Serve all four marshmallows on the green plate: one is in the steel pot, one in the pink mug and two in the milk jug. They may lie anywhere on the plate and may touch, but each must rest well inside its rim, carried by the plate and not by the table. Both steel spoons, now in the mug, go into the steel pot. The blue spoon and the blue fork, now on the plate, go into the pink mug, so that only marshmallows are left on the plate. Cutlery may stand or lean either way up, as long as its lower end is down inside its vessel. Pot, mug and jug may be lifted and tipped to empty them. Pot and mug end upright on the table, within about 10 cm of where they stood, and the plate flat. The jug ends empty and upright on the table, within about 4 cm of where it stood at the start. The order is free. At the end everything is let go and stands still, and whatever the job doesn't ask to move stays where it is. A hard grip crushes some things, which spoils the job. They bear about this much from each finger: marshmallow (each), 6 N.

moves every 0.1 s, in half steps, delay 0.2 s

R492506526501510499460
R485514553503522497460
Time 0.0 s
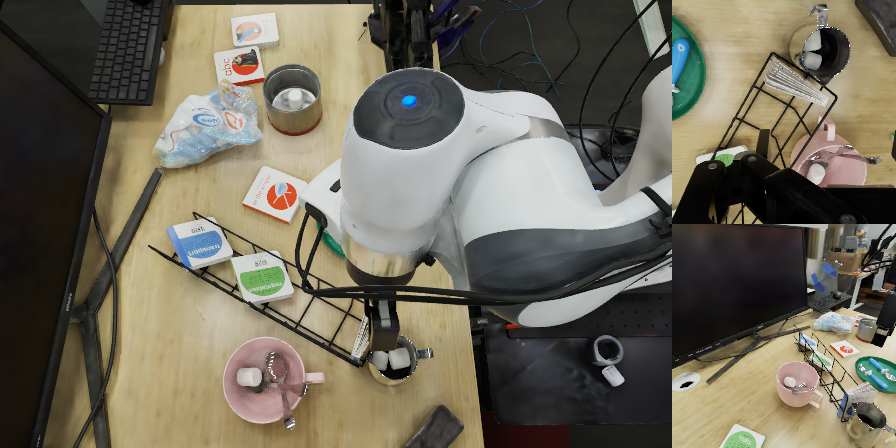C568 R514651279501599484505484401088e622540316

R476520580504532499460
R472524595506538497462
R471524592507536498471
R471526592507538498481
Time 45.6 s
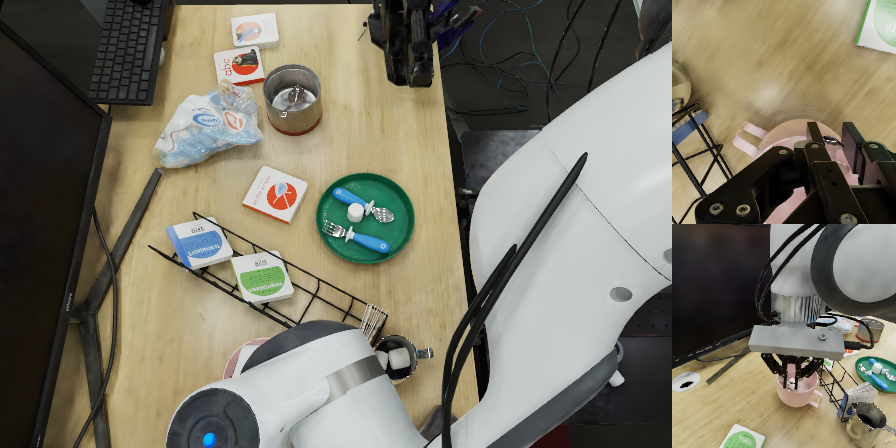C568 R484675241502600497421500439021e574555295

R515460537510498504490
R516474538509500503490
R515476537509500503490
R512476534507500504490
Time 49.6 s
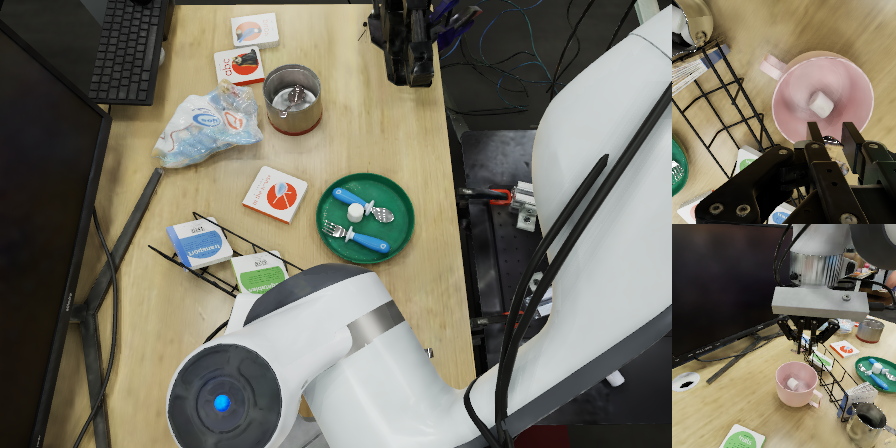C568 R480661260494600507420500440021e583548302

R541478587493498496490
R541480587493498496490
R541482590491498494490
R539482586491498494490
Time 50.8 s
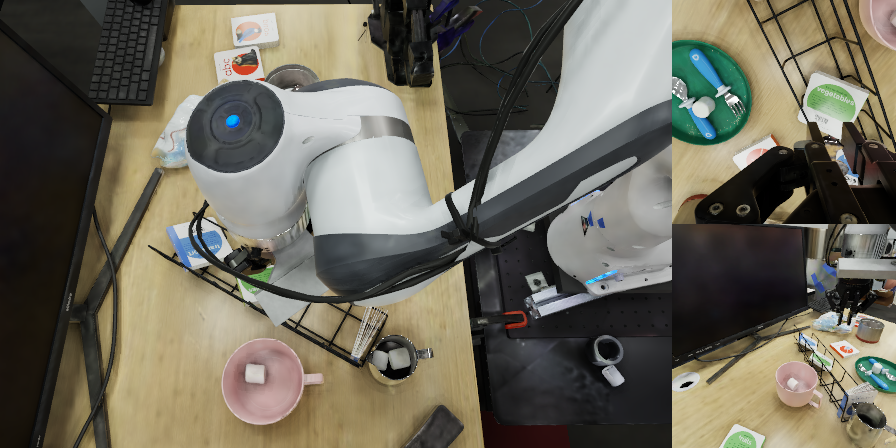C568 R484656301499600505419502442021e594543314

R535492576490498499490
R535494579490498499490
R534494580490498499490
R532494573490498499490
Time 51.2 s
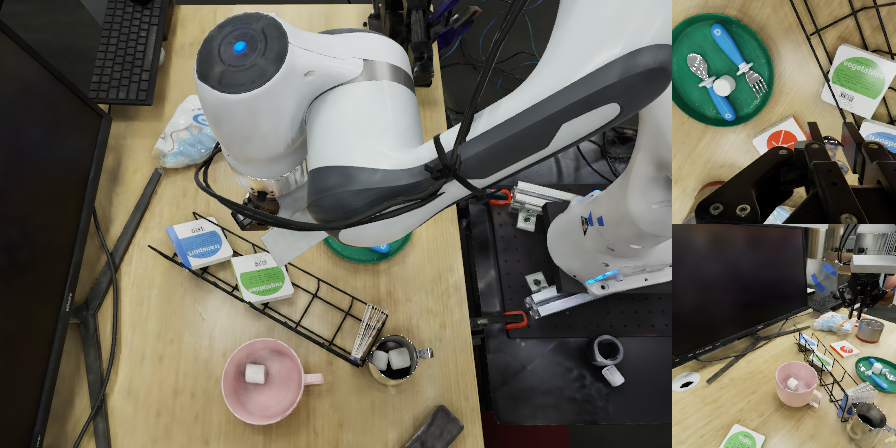C568 R486655315500600504418503443021e596542316

R532496576490498499490
R531498577490498499490
R529498573490498499490
R528502575490498499490
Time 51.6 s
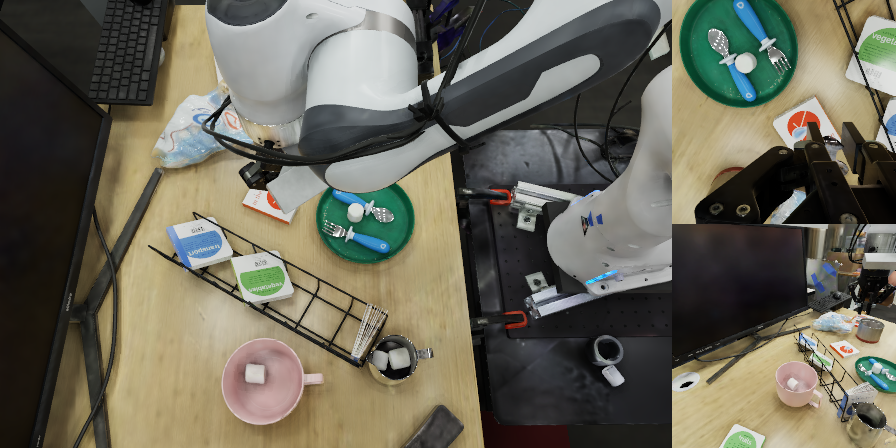C568 R488655329502600503418503443021e597542318

R526504576490500499490
R524504570490500499490
R521510573490498499490
R517514578491498497490
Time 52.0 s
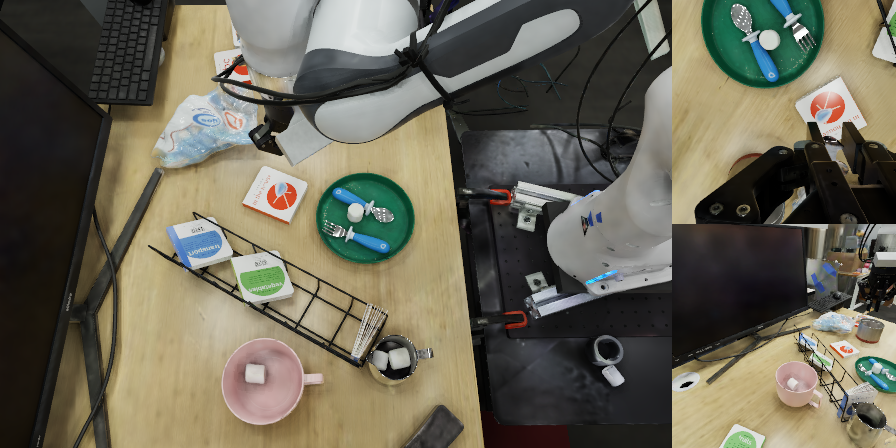C568 R490655342503600501417503444021e597542321

R512516573491498497490
R508518578491500497490
R504522579491500497490
R502522575493498499490
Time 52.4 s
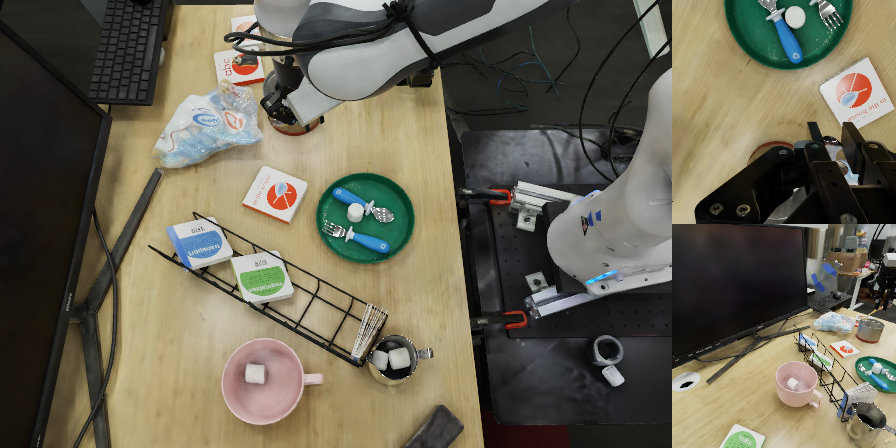C568 R493657355504600499417503445021e595543322

R502528578493498499490
R502534578493498499490
R501536574493500499490
R499550569493500499490
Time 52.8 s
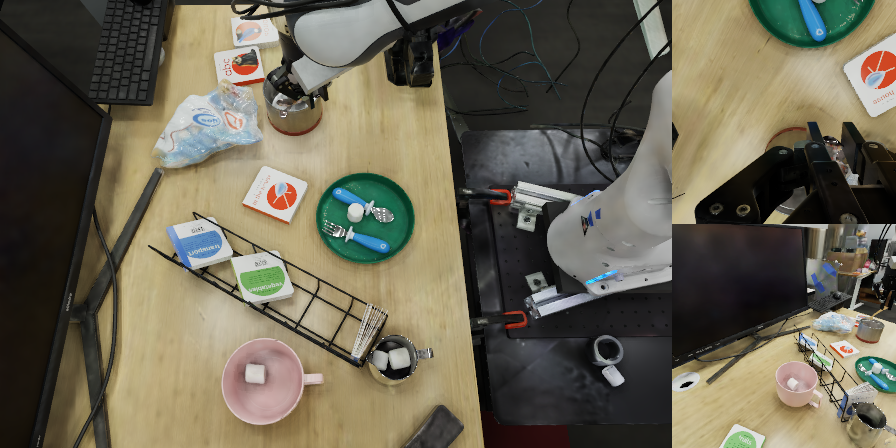C568 R495660367506600498416504445021e590544324

R497558561494500500490
R494562552493498502490
R489548537
R488546524
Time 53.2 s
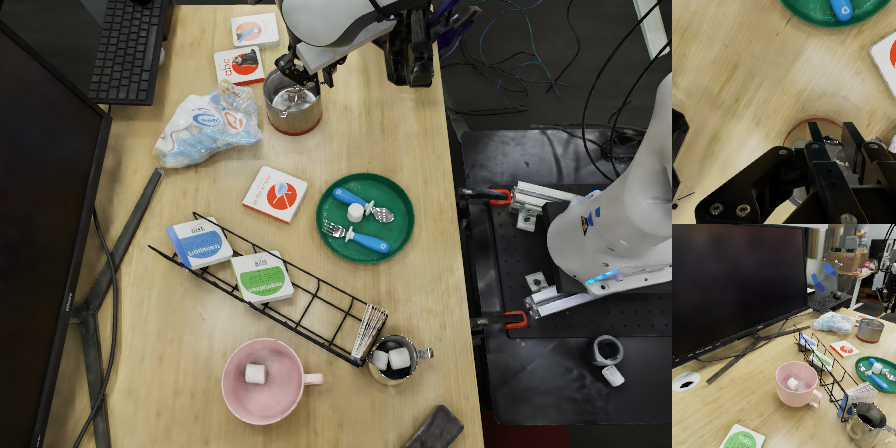C568 R496667377509600495416505446021e584547326

R486542514497498506490
R487540510497500506490
R489534509497500506490
R490530507499500507490
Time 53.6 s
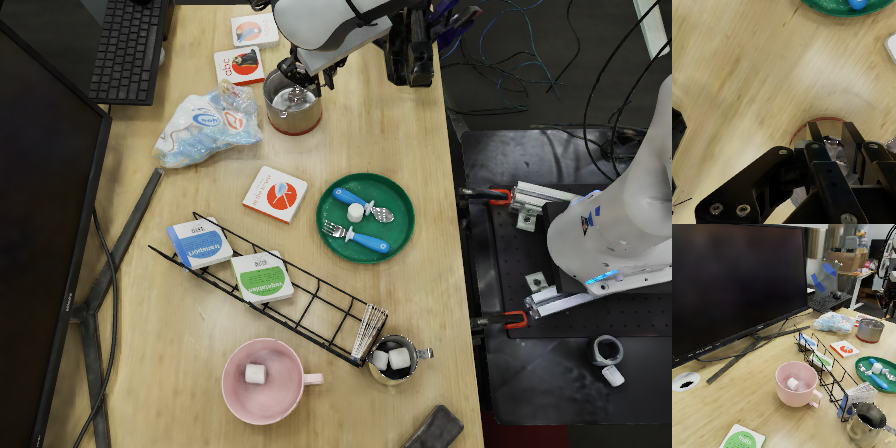C568 R496673379510599495416505446021e579549327

R489526506499498507490
R490524504499498507490
R490524502499498507490
R490526502497500509490
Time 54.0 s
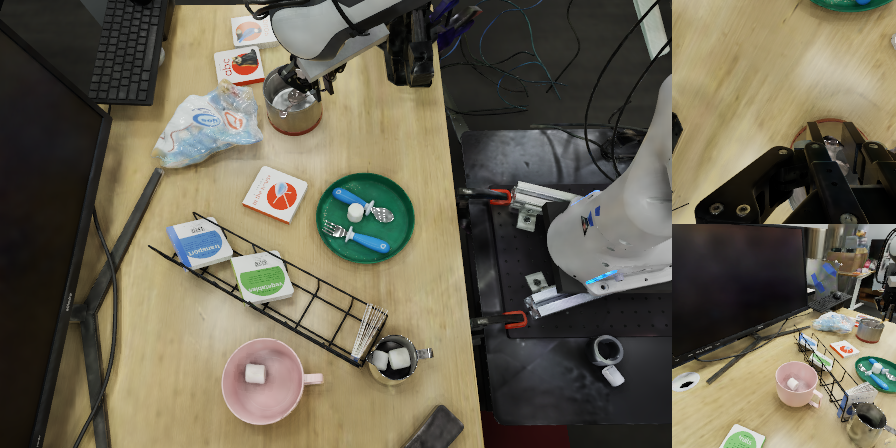C568 R496677380510599495416506446021e576551327

R492524500497500509490
R492518500497498509514
R494514497496498507512
R493510496496498507512
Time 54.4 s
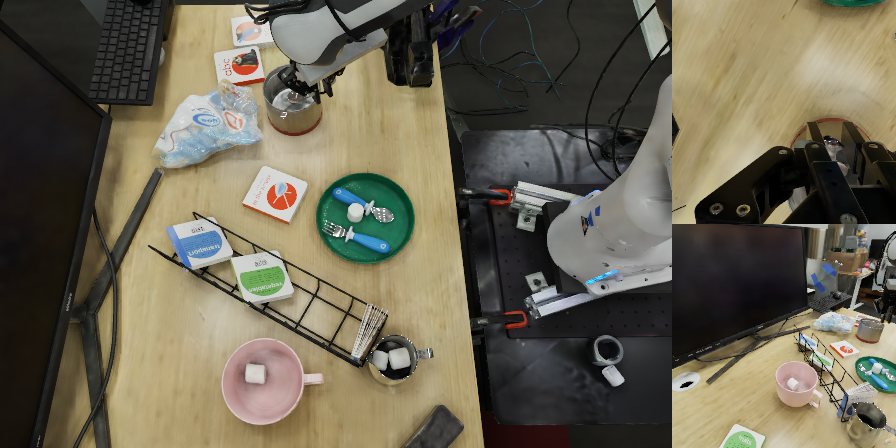C568 R496679381510599495416506446021e575551327

R494510497497498506500
R494508497497500506500
R496506499497500506500
R499504499
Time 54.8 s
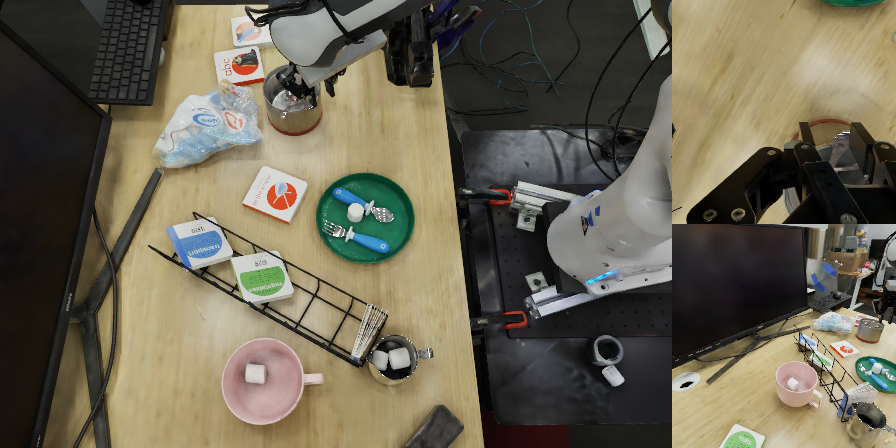C568 R495680380509599494416505446033e574552327

hold
R504502499
R503500497
R503498497
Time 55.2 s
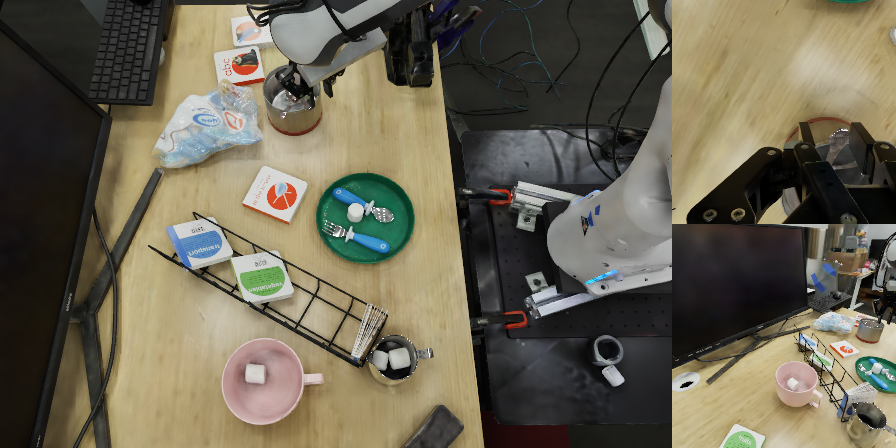C568 R494681381507600494416503446033e574552328

R503498497
R501496499
R501496499
R501496499
R501496499
R501496499
R501496499
R501496499
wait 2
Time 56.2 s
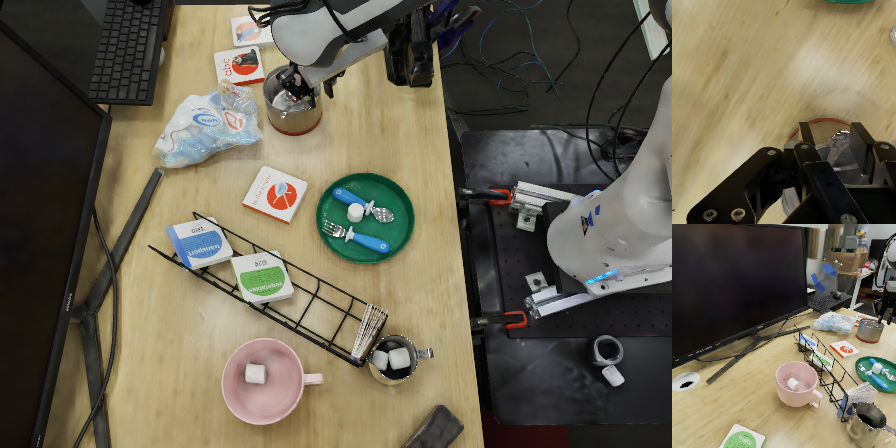C568 R495681380507600494416502445033e574552328

hold
hold
hold
hold
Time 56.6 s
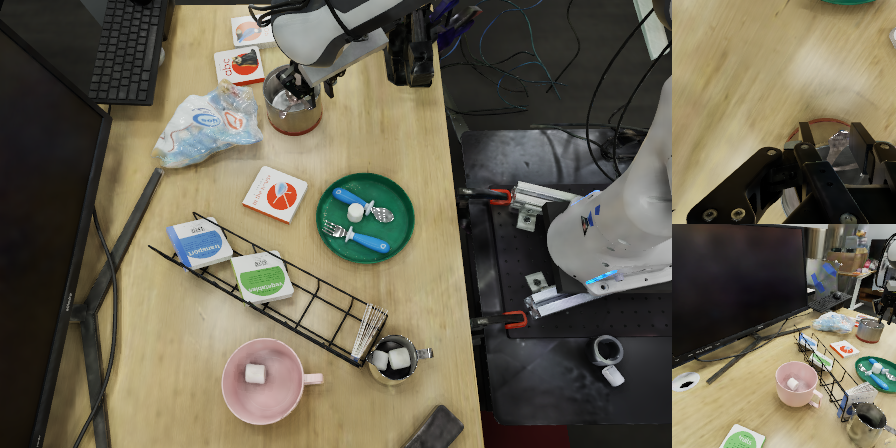C568 R495680380507600493416502446033e575551328

R500476500
R499450501
R495446473501494501500
R496450443504490501500
R499464432506488500500
R502478415507486498500
R500488411508486500500
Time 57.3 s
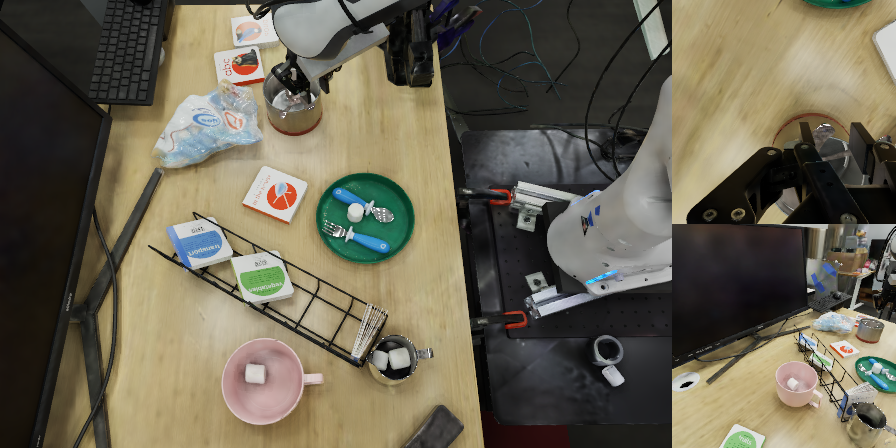C568 R492673375504600494419500442033e579549326

R498494417507488501500
R495496417509488503500
R493496415510488504500
R493496421510488504500
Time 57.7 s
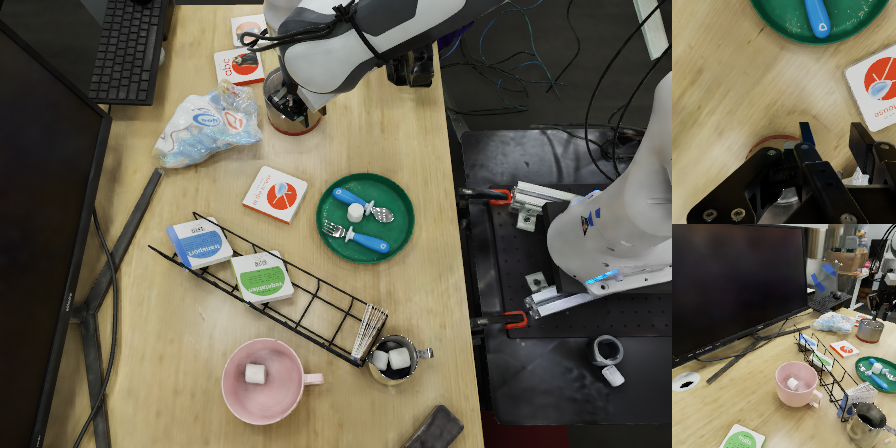C568 R492672361504600496424500435033e584546323

R493498418510488504500
R492498417510486504500
R492498422509488506500
R489498420509488506500
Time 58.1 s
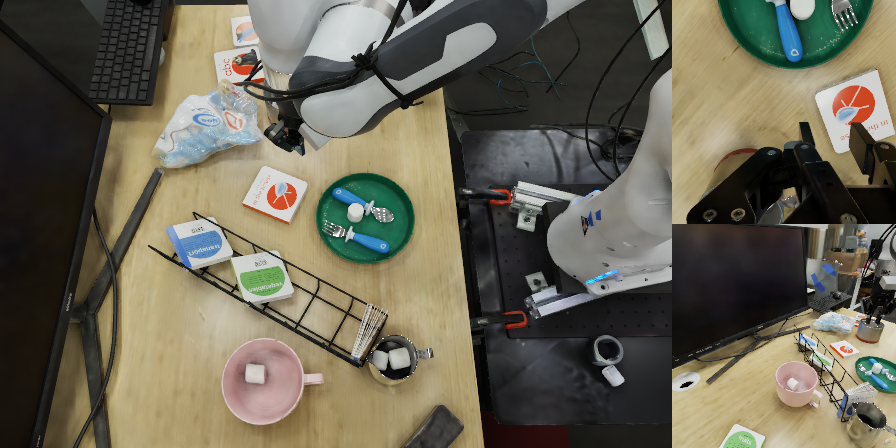C568 R490672348502600500430501429033e587545321

R489500417510488507500
R489500422511488506500
R489500420510488504500
R489502417509486506500
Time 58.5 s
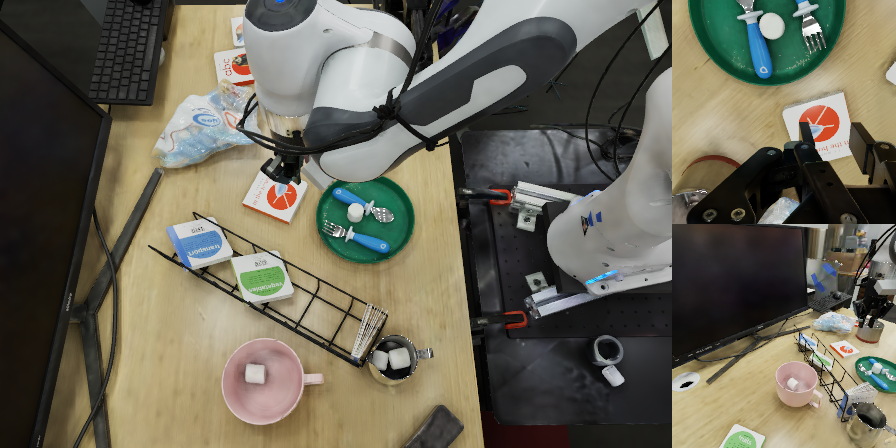C568 R488672335499600503436501423033e589544318

R488502424509488506500
R488504421509488506500
R485504418510488507500
R486504422509488506500
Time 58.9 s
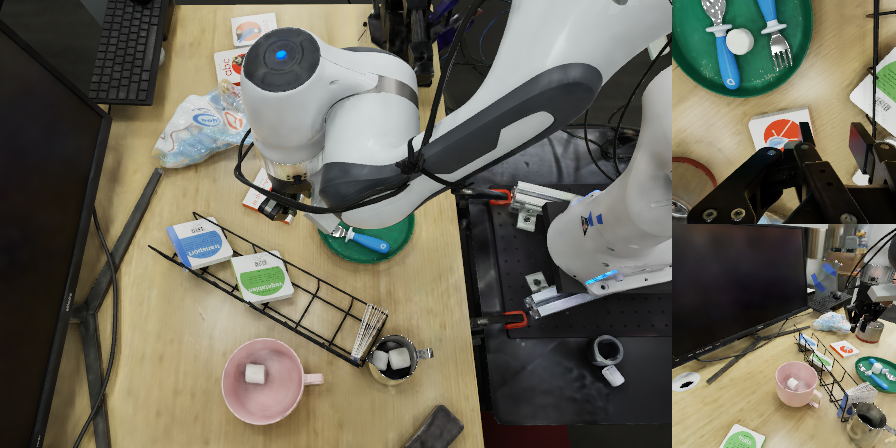C568 R487672322496600505443502418033e590544316

R483506420509488506500
R482508418509486506500
R482510424509488506500
R478514420510488507500
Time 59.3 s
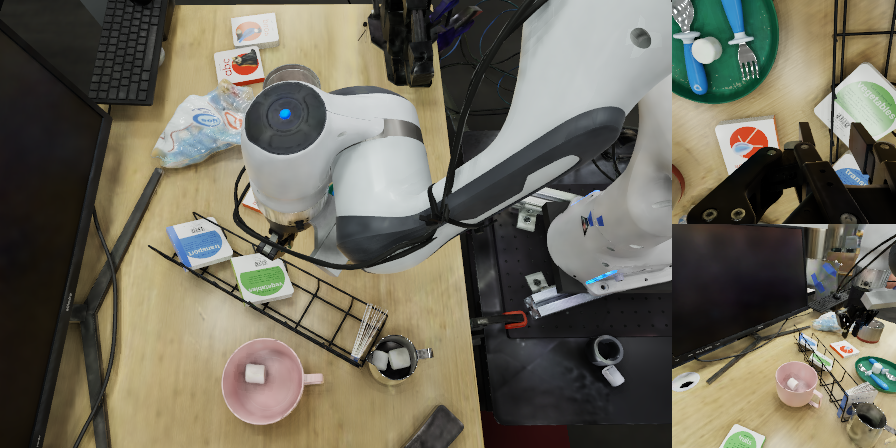C568 R485672309493599507450502414033e590544313

R475518417510486507500
R474520421510488504500
R471522418510488504500
R464522414510488504500
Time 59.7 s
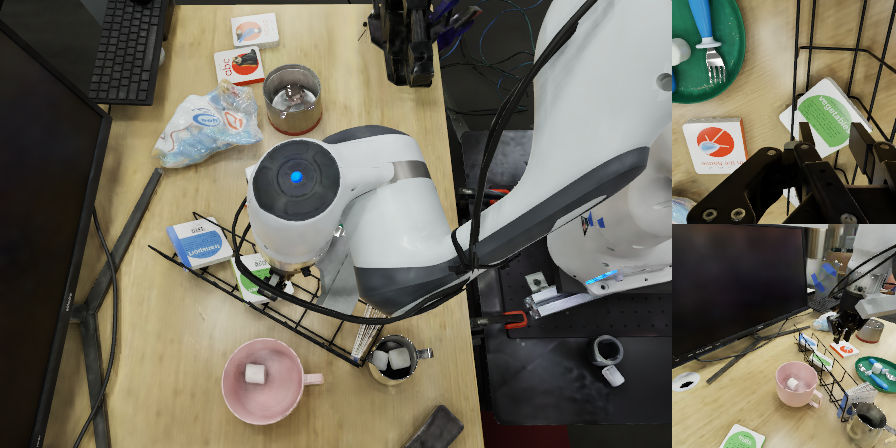C568 R485673296489599509457503410033e589545311

R461522420509488506500
R459526416509488506500
R458530411510486507500
R458530417510488507500
